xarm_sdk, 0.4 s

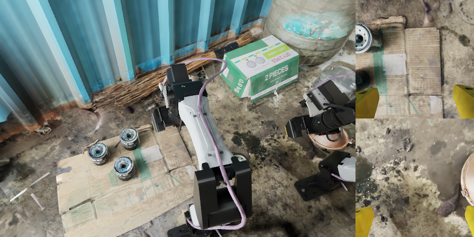R 158 -210 123, 37 -4 -93, -18 -98 -3, 94. L 299 219 184, 38 10 -92, 1 -99 -10, 74. Camera -149 360 842, 56 -20 -81, -34 -94 0
right.set_servo_cartesian([158.0, -209.6, 123.4, -178.0, -21.8, -11.3])
right.set_gripper_position(843)
left.set_servo_cartesian([299.0, 219.3, 184.1, -173.8, -22.1, -1.5])
left.set_gripper_position(668)

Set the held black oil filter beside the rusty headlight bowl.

right.set_servo_cartesian([152.2, -153.2, 122.0, -180.7, -21.6, -14.2])
right.set_gripper_position(845)
left.set_servo_cartesian([309.0, 206.9, 142.8, -170.8, -21.0, -1.1])
left.set_gripper_position(661)
